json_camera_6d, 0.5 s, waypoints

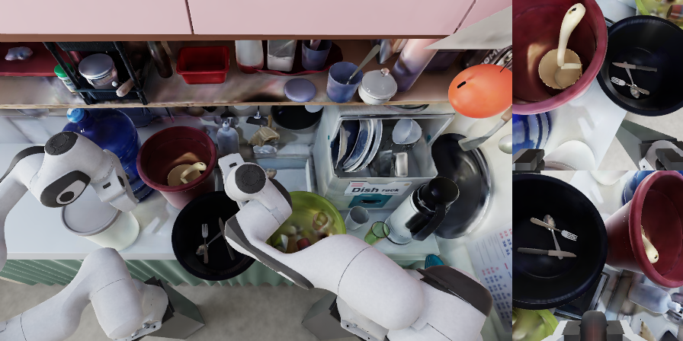R -64 59 939, -18 15 97, -40 -91 6, 16. L -390 54 927, 17 41 89, 50 74 -44, 78. Camera 1233, 0 -51 -86
{"right": {"position": [-0.064, 0.059, 0.939], "rotation": [-0.897, 0.381, -0.226, -0.403, -0.913, 0.062], "gripper": 0.016}, "left": {"position": [-0.390, 0.054, 0.927], "rotation": [0.847, -0.525, 0.077, 0.502, 0.744, -0.442], "gripper": 0.078}}

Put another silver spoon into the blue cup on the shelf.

{"right": {"position": [0.009, -0.030, 0.843], "rotation": [-0.952, -0.161, -0.262, 0.233, -0.934, -0.272], "gripper": 0.011}, "left": {"position": [-0.390, 0.054, 0.927], "rotation": [0.847, -0.525, 0.078, 0.501, 0.744, -0.442], "gripper": 0.078}}
